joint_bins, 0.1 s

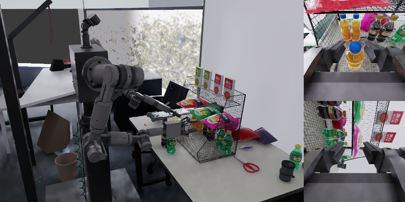R joints 83 -115 -78 -88 10 -14 -116, 510 -252 217, 100 0 -3, 3 3 100, 46. L joints 48 99 -19 -74 21 88 -91, 553 63 158, 84 -1 -54, -1 -100 0, 47. Camera -236 -1394 862, 35 87 -34, 93 -38 0

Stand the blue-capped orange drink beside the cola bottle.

128 128 128 128 128 128 128 164 128 128 128 128 128 128 128 158
